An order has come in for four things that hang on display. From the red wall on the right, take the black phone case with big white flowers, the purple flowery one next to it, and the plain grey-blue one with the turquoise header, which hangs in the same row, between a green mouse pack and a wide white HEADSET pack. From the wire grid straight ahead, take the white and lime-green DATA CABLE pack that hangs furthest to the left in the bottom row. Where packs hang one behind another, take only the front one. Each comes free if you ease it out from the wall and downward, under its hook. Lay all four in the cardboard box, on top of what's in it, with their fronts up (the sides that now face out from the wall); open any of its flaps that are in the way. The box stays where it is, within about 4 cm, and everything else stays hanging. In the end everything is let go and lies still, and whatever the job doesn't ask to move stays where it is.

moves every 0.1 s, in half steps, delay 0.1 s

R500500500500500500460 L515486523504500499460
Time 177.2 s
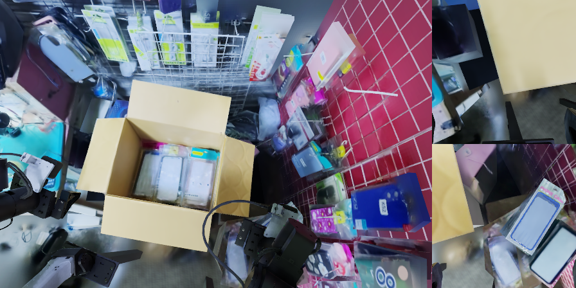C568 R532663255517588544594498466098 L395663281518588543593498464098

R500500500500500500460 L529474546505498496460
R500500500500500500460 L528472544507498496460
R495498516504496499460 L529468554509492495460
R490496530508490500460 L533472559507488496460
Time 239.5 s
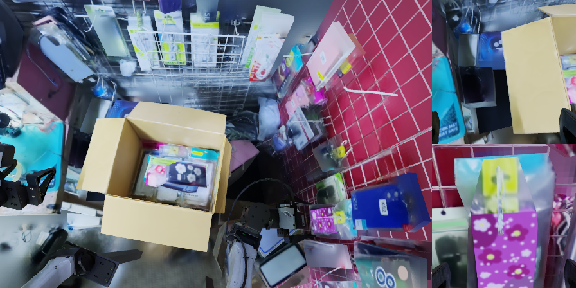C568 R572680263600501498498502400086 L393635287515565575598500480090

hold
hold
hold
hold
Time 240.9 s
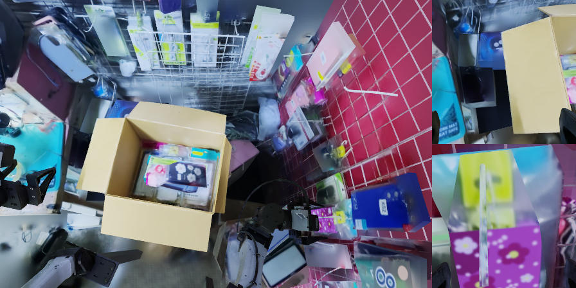C568 R582682261600501495495503400086 L393635287515565575598500480090

R515500508
R512504507
R515504508
R517504507
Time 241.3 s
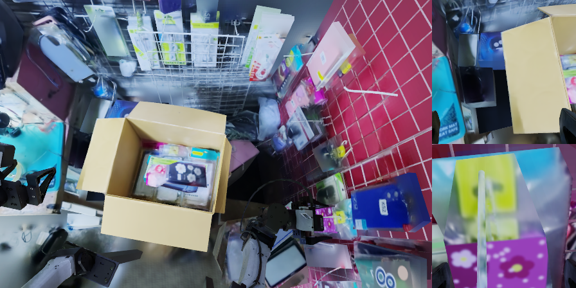C568 R585681261600501495495504400086 L393635287515565575598500480090

R514502506
R507504508
R502504508
R500504508
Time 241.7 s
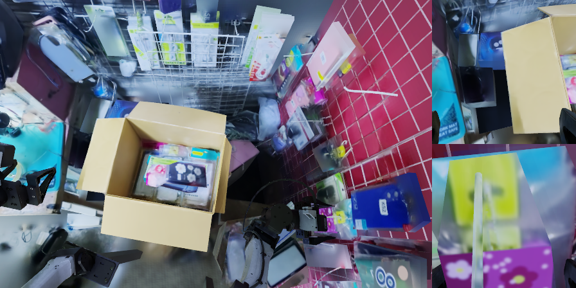C568 R586681261600501496495504400086 L393635287515565575598500480090

R500502506
R500502506
R499504504
R499504502
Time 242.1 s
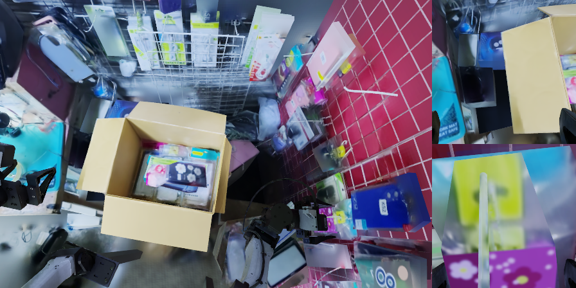C568 R586681262600501497497504400086 L393635287515565575598500480090

hold
hold
hold
hold
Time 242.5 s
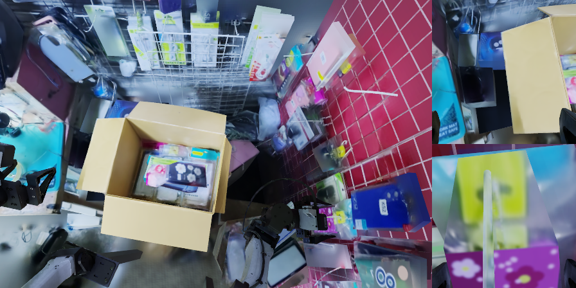C568 R586681262600501497497503400086 L393635287515565575598500480090

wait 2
R500500500500500500494
R500500500500500500494
R500500500500500500488
R500500500500500500488
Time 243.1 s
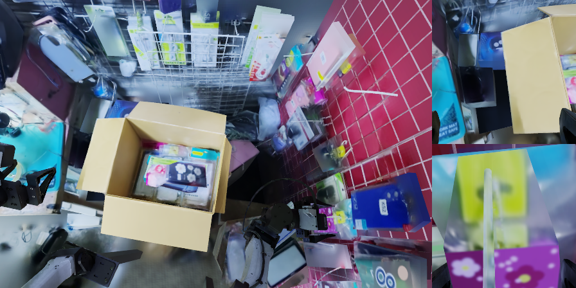C568 R586682262600502497497503400076 L393635287515565575598500480090

R500500500500500500488
R500500500500500500488
R500500500500500500488
R501500502500498500488
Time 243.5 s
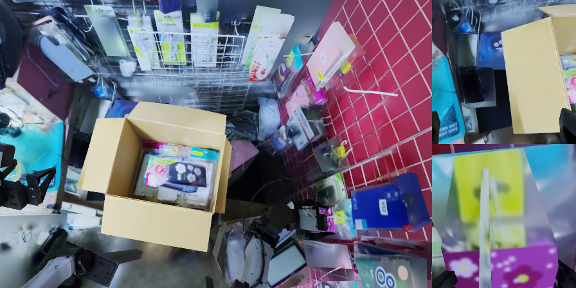C568 R586682262600502497497503400067 L393635287515565575598500480090

R499500502500498500494
R499500502500498500494
R499500502500498500494
R500500500500500500504
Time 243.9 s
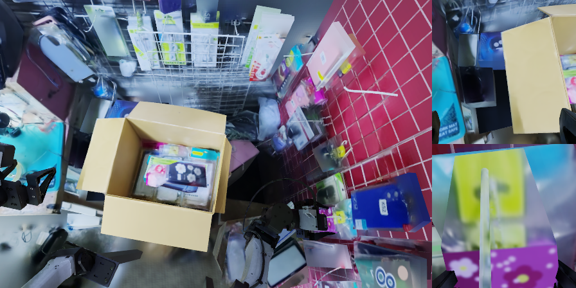C568 R586682262600502497497503400067 L393635287515565575598500480090

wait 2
R495510506
R492518509
R489528512
R486538515
R482550522504500501500
R477564528507498502500
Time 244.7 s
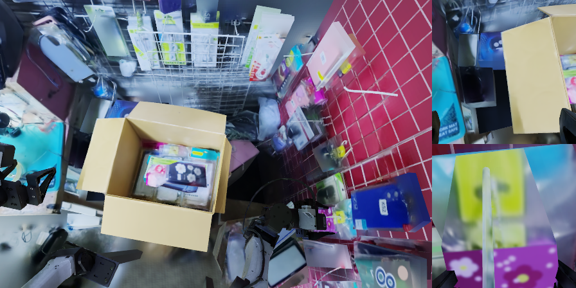C568 R586682262600499494495503400067 L393635287515565575598500480090

R468578533508496506500
R459592538509494508500
R443606540509490510500
R432612538487488512500
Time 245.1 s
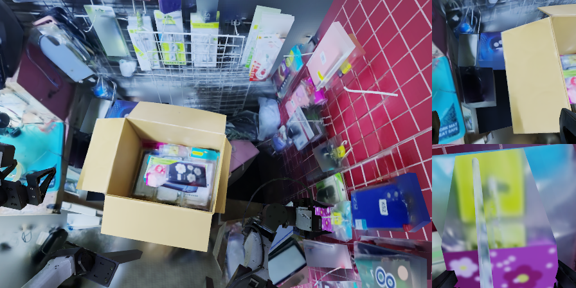C568 R583687265600498494494514401067 L393635287515565575598500480090

R421592516482488510500
R424536485496494501500
R426498458503490497500
R428478443507484496500
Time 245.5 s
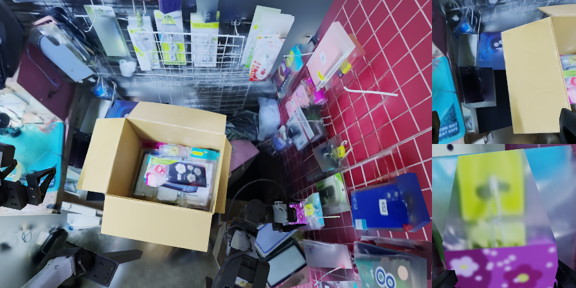C568 R570703268600505506506499400067 L393635287515565575598500480090

R451462448511488495500
R461452447513480494500
R462458445509470495500
R468468451505474496500
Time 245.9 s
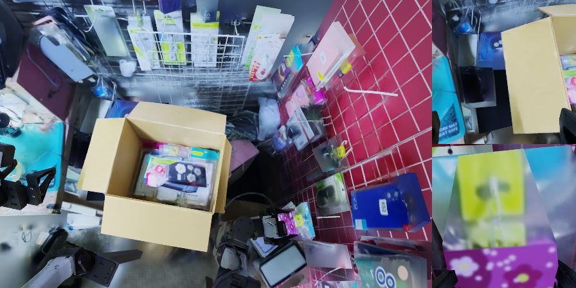C568 R562700258598504517517501401067 L393635287515565575598500480090

R474470468499474498500
R476482482489472499500
R469494487471470501500
R466494498460470500500
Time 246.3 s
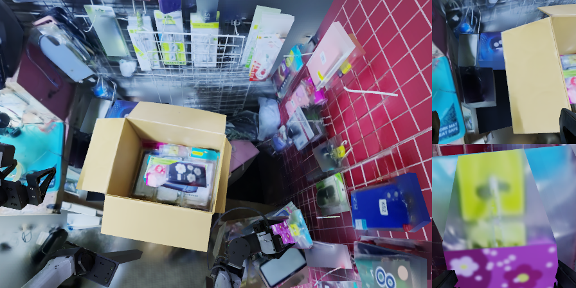C568 R557695253595504531531501405067 L393635287515565575598500480090

R460486521453468498500
R455484530446468495500
R444464544447464491500
R439442554450462488500
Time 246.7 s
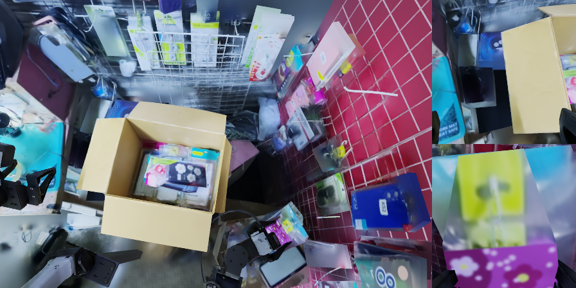C568 R552691256589509544545486412067 L393635287515565575598500480090

R436430551452462487500
R434430545452462487500
R433436535452462487500
R432440529452462487500
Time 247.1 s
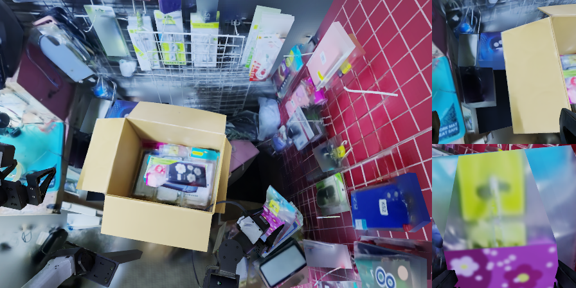C568 R541678266578514561562468428067 L393635287515565575598500480090

R430440525452462485500
R430438524454462485500
R429438520455462484500
R427440516457462484500
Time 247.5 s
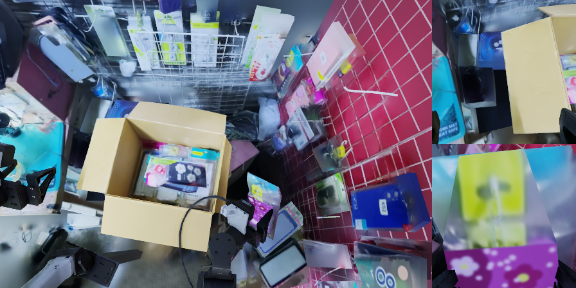C568 R528664273562524574574451454067 L393635287515565575598500480090

R427446514455462484500
R426448512455462482500
R428450510457462482500
R427452508459462481500
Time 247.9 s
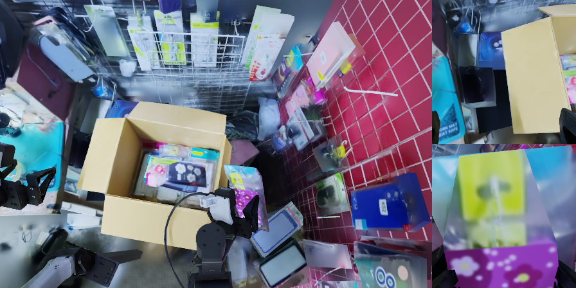C568 R515653278547536581578441481067 L393635287515565575598500480090

R426456504461460481500
R424456504461460483500
R425460502463460482500
R425464502463460482500
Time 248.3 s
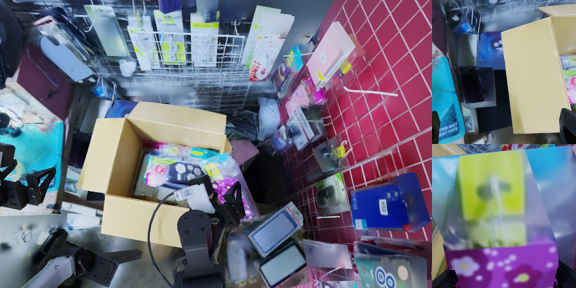C568 R502644282531547582575435509067 L393635287515565575598500480090

R448482495473472485500
R447488497473472485500
R439490500473468485500
R447484504479472487500
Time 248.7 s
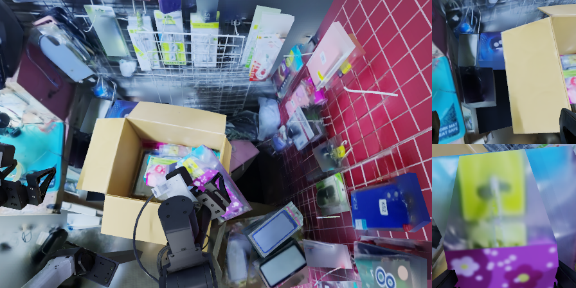C568 R491641284520558579569434531067 L393635287515565575598500480090

R442492507480470489500
R438500509478468490500
R445498511483472491500
R442514516481470491500
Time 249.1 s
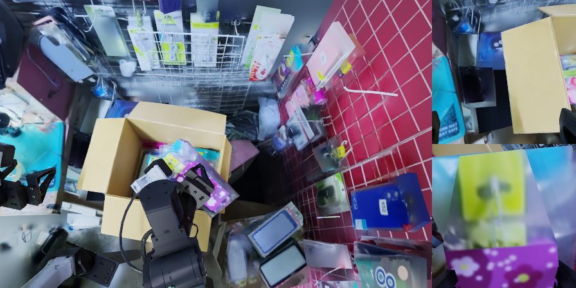C568 R480640287509565575561437547067 L393635287515565575598500480090

R442528516478468490500
R448524516483470491500
R447538518481470491500
R449548518477468492500
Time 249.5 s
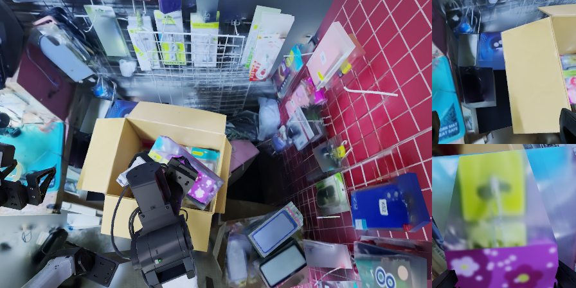C568 R472645291501573568552442562067 L393635287515565575598500480090

R457540517481472493500
R462552520477470492500
R465562517474470491500
R473552515479472492500
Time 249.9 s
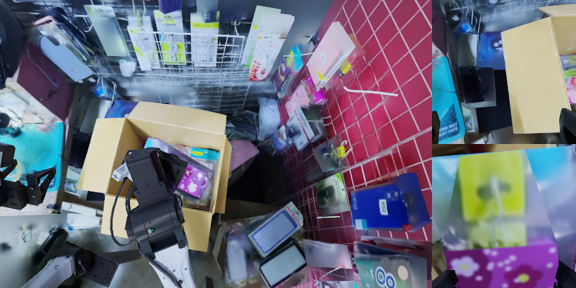C568 R465654295494582557541450576067 L393635287515565575598500480090

R482562516476474491500
R491566519474476491500
R494566523474476491500
R503576524474480491500
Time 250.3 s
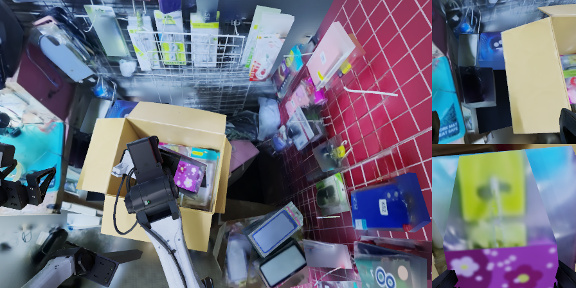C568 R462665299490589545531460586067 L393635287515565575598500480090

R508582520472482492500
R509574516475486493500
R508568512477488492500
R508560506481490493500
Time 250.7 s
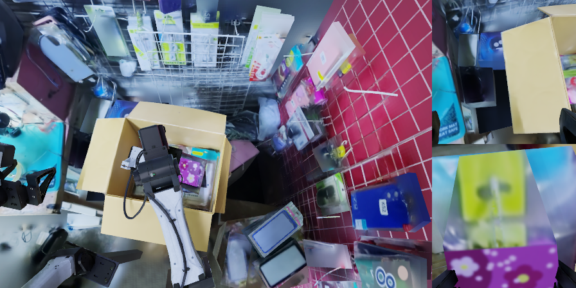C568 R462679303490594531525472593067 L393635287515565575598500480090

R508546498484492495500
R509540495486494494500
R509542495486496494500
R507544496486496494500
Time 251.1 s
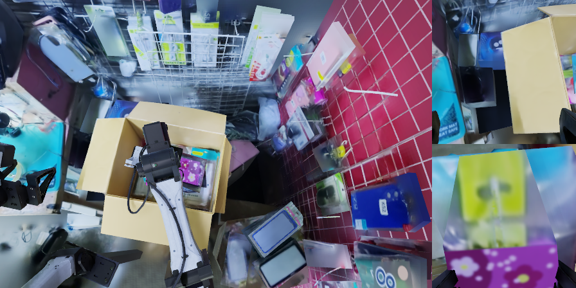C568 R462684304491596527522476594067 L393635287515565575598500480090

R509540495488496493500
R509536495488496493500
R509534495490496495500
R510534497490496495500
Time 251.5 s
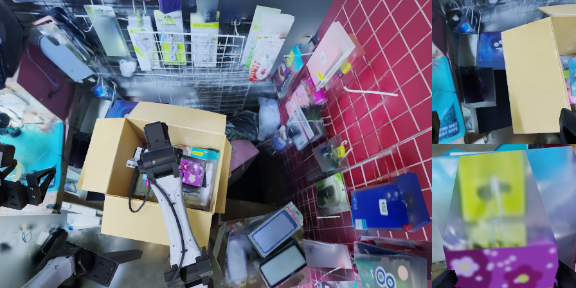C568 R462688304492597523521480596067 L393635287515565575598500480090

R510532497490498495500
R508526500493498496500
R508522500493498496500
R508518498494498495500
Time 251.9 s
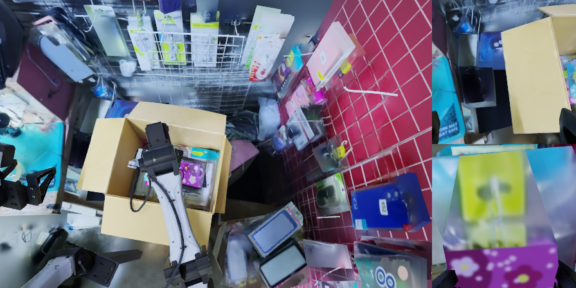C568 R462691303492598520521482596067 L393635287515565575598500480090

R508516498494498495500
R508512498
R508512498
R508512500
R506510500
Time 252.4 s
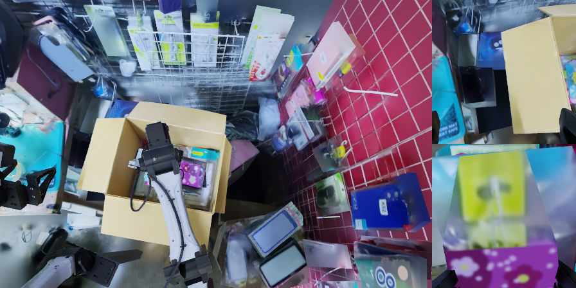C568 R462692303493598519521483596067 L393635287515565575598500480090

R506506500
R506500498
R504496499
R504496499
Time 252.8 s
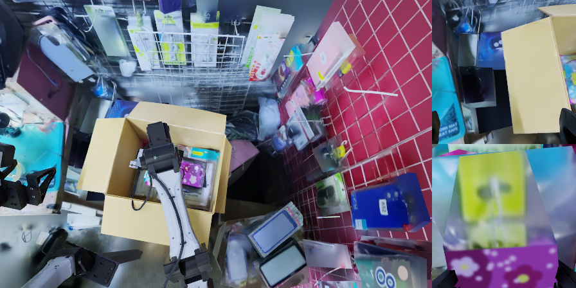C568 R463693304493598518520484597067 L393635287515565575598500480090

R504496499
hold
hold
hold
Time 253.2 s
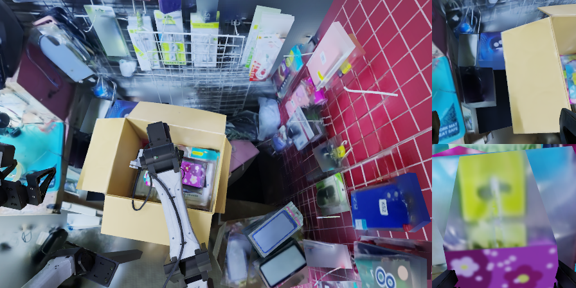C568 R463693303494598518520484597067 L393635287515565575598500480090

hold
hold
R500500500501500502518
R500500500501500502518
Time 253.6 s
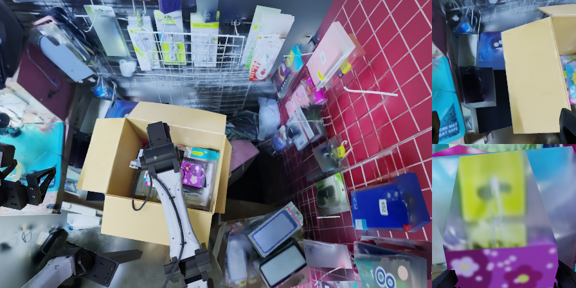C568 R463693303494598518520484597072 L393635287515565575598500480090

R500500500501500502512
R498500499
R496502499
hold
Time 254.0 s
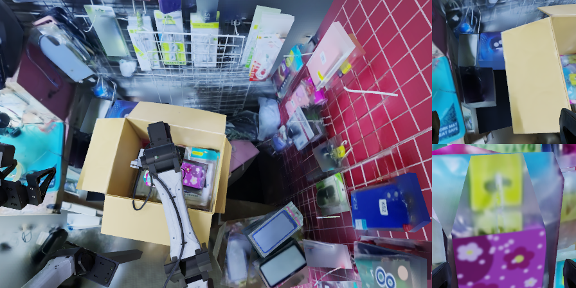C568 R464693304494598517520484597084 L393635287515565575598500480090

R497464497509500503500
R496430495519500507500
R497400490524502511500
R498378488529504514500
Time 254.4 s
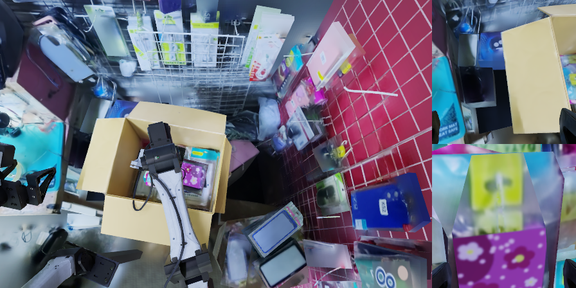C568 R464689303493598521520481596084 L393635287515565575598500480090

R502380479527512525500
R509394468520522532500
R515412460512530540500
R512420465510534545500
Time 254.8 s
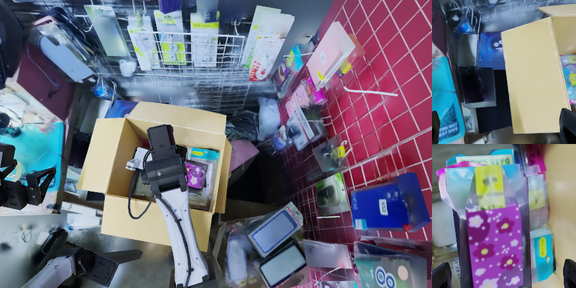C568 R466672299484593533530472591084 L393635287515565575598500480090

R507426469509534550500
R505428469509534551500
R511428459508534552500
R517424453508536552500
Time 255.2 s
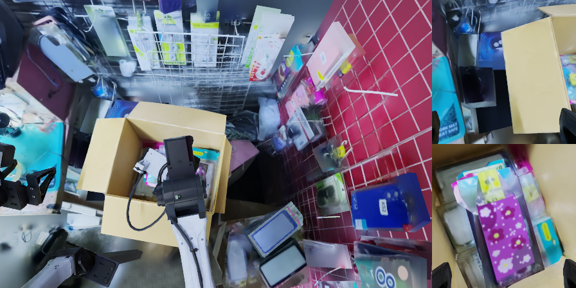C568 R470663292471587540550478584084 L393635287515565575598500480090

R524420449506534548500
R526422448507532542500
R518428463506522532500
R511438476505514522500
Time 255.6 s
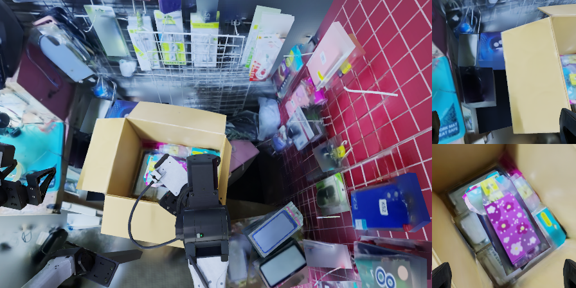C568 R476651284463578550567485573084 L393635287515565575598500480090

R505452488502506514500
R500462494499504511500
R498484499496502507500
R496500501492502507500
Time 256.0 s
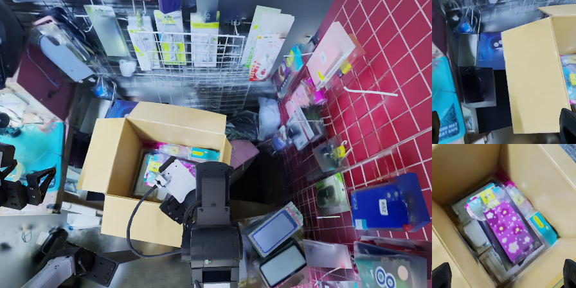C568 R478643282461575554569485571084 L393635287515565575598500480090

R496506501492502507500
R497502503495502506500
R497500505497502505500
R495498506497502505500
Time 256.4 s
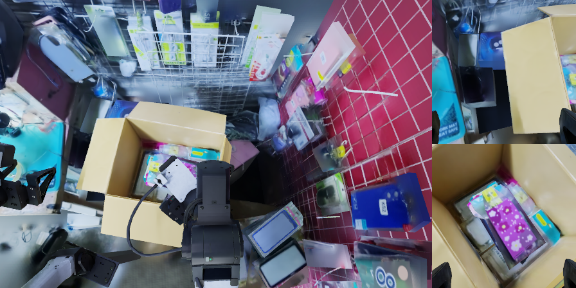C568 R478644281461576552569487571084 L393635287515565575598500480090

R497498505
R497500505
hold
hold
